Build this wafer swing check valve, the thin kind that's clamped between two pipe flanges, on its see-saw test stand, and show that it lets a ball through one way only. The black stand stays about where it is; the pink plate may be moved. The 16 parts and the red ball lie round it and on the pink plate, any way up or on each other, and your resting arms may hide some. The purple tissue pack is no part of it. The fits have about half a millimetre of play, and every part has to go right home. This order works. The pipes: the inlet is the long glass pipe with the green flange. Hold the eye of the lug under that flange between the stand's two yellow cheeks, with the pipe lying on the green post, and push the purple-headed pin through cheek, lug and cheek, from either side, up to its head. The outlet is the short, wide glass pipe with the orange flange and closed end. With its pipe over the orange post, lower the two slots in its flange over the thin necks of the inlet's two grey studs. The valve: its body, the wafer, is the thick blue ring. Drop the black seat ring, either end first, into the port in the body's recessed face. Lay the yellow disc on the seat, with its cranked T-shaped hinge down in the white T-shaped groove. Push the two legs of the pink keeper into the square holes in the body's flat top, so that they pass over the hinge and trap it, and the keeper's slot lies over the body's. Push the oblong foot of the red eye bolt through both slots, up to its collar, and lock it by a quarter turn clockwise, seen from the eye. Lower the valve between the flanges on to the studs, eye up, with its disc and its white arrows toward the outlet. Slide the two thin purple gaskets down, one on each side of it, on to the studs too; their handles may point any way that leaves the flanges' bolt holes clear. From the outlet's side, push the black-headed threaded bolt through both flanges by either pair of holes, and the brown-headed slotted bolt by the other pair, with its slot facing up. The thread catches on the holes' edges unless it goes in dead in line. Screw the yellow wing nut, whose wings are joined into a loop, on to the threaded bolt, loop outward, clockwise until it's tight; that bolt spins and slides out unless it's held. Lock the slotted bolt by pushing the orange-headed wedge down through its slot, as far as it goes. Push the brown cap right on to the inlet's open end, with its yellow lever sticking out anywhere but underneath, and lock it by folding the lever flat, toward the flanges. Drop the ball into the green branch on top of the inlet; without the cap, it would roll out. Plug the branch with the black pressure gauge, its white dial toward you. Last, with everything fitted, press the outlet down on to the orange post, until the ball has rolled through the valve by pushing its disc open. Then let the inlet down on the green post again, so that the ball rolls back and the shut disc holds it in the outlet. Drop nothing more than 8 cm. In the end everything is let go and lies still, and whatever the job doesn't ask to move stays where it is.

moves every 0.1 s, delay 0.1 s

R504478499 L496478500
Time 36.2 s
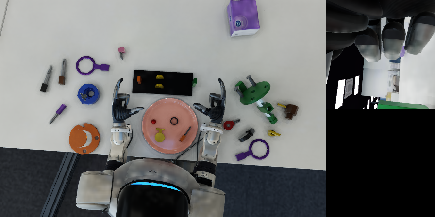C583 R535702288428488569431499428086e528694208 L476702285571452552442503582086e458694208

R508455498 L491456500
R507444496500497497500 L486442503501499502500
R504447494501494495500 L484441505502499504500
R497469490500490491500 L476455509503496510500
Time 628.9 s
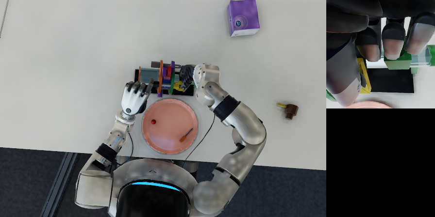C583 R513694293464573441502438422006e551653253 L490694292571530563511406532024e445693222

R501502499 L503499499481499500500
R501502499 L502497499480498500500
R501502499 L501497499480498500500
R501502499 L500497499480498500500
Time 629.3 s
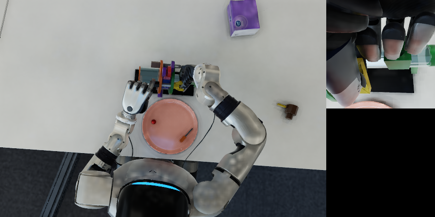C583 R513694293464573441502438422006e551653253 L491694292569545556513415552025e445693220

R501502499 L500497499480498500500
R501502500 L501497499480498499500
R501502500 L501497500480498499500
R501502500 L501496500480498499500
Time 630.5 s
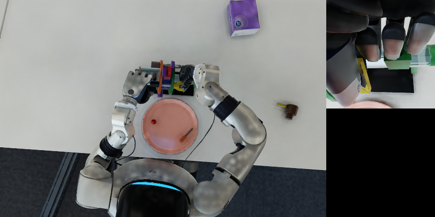C583 R513694293464573441502438422006e551653253 L492693290565575513511475596025e450694232

L498498502500498500474
R501502500 L499498502501499500474
L499498502501499500486
L499498502501499500486
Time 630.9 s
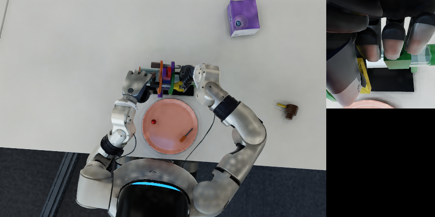C583 R513694292464572441502437422006e551653253 L491693290565575511509478597017e451693234

L499498502501499500486
L499498501
L499498501
L499498501
L499498501
L500498501
L500498501
L500498501
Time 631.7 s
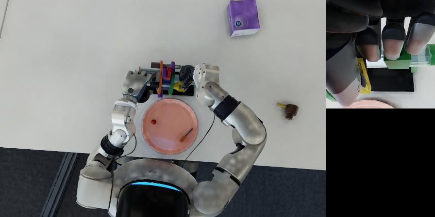C583 R513694292464572441502437422006e551653253 L491693290564576511509478597017e451693234

L500498501
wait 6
L500499501509501499490
L500499501516502499490
L500499500521502498490
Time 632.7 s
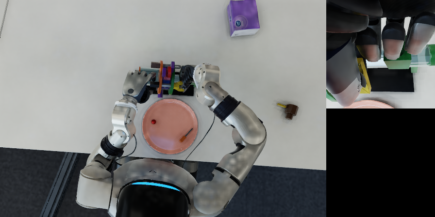C583 R513694292464572441502437422006e551653253 L491693290565575515510473596017e451694232

L500499500521502498490
L500499500522502498490
L500499501522502499490
L500499501523502499490
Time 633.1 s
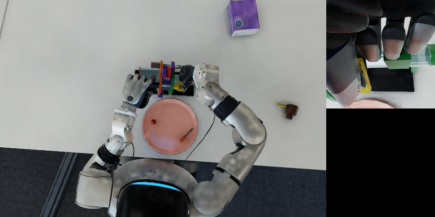C583 R513694292464572441502437422006e551653253 L491693290566568531511450586017e447694225

L500499500522502498490
L500499500515502498490
L501499500507501498490
hold
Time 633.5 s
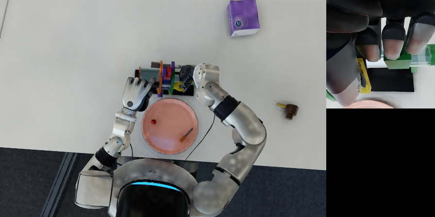C583 R513694292464572441502437422006e551653253 L491694291567560543513433573018e445693221

hold
hold
hold
hold
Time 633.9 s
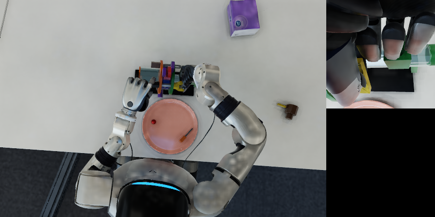C583 R513694292464572441502437422006e551653253 L491694291568559544513432572018e445693221

hold
hold
hold
hold
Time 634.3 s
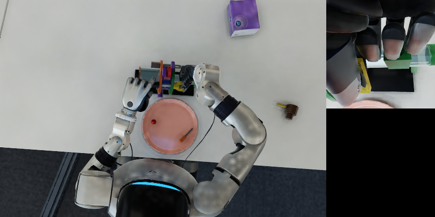C583 R513694292464572441502437422006e551653253 L491694291568559544513432572018e445693221

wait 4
L500500500508500500490
L500500500515501499490
L500499500521502499490
L500499500522503500490
L500499499515502500490
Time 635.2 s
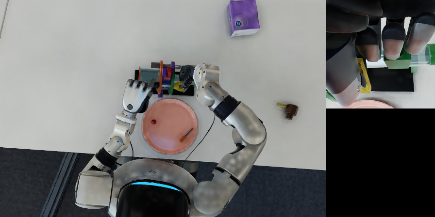C583 R513694292464572441502437422006e551653253 L491694291569550552511421561018e445693220

L500499499508501500490
L501498499503501501490
L501498500
L501498500
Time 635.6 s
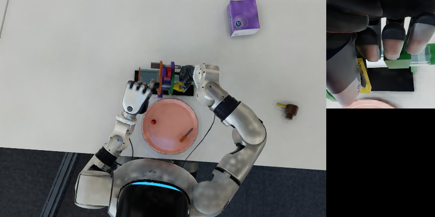C583 R513694292464572440503437422006e551652253 L491694291570545555511416554017e445693220

L501499500
L500499500
R501501500495500500497 L500499500
R501502500490499500497
R501502500487499500497
R501503500486499500497
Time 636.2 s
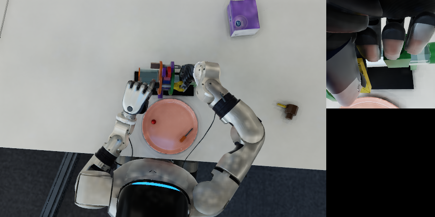C583 R513694292465568436503432426006e549652254 L491694291570545556512416552017e444693220

R501503499490500500497
R501503499495500499497
R501503499
R500503499
